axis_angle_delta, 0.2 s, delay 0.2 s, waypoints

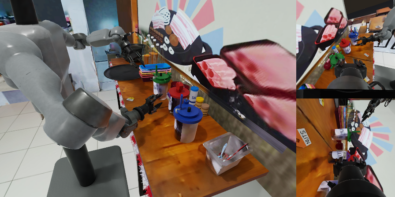R 545 -111 140, 87 49 1, -2 1 100, 57. L 500 143 246, 43 -64 -63, -90 -36 -25, 45. Camera 266 -771 590, 25 81 -53, 96 -29 -1

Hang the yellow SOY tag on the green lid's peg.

right position: -0.1 0.0 -0.1; rotation: 0.41 -0.19 0.89 0.3; gripper: 5.8
left position: -8.6 3.4 -7.5; rotation: -0.28 0.39 0.88 18.8; gripper: 5.8
